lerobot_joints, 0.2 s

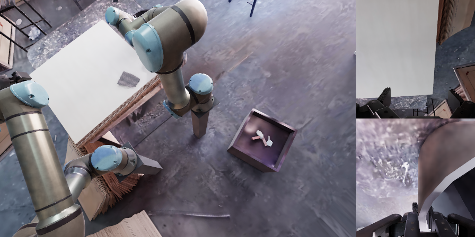R joints 88 -88 123 -130 -125 95, 452 -314 153, 5 -58 -81, 99 -8 12, 15. L joints 72 -128 111 -103 -82 -15, 369 341 425, 50 0 -87, 1 100 1, 88. Camera -314 10 990, 30 -11 -95, -62 -78 -10
{"right_j1.pos": 88.4, "right_j2.pos": -87.7, "right_j3.pos": 122.5, "right_j4.pos": -129.7, "right_j5.pos": -125.3, "right_j6.pos": 94.6, "right_grip.pos": 17, "left_j1.pos": 72.3, "left_j2.pos": -127.7, "left_j3.pos": 111.5, "left_j4.pos": -103.0, "left_j5.pos": -81.9, "left_j6.pos": -14.5, "left_grip.pos": 100}

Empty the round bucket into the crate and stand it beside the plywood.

{"right_j1.pos": 88.4, "right_j2.pos": -87.3, "right_j3.pos": 122.8, "right_j4.pos": -130.1, "right_j5.pos": -125.3, "right_j6.pos": 94.6, "right_grip.pos": 0, "left_j1.pos": 72.3, "left_j2.pos": -127.7, "left_j3.pos": 111.5, "left_j4.pos": -103.0, "left_j5.pos": -81.9, "left_j6.pos": -14.5, "left_grip.pos": 100}
